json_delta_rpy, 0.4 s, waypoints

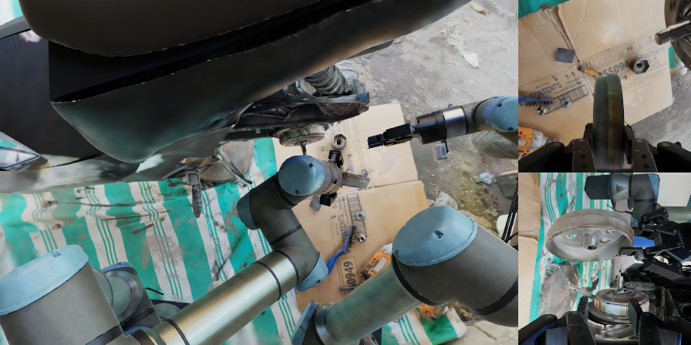R 570 -246 337, -26 91 -31, -15 28 95, 46. L 463 -164 330, 21 -42 -88, 96 -8 26, 33. Camera 270 24 1219, 20 2 -98, 11 -99 0

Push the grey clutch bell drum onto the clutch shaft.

{"right": {"position": {"x": -0.1, "y": -0.1, "z": -0.3}}, "left": {"position": {"x": 11.1, "y": 56.9, "z": 25.6}, "rotation": {"roll": 14.1, "pitch": 2.5, "yaw": 17.6}, "grip": 0.00}}
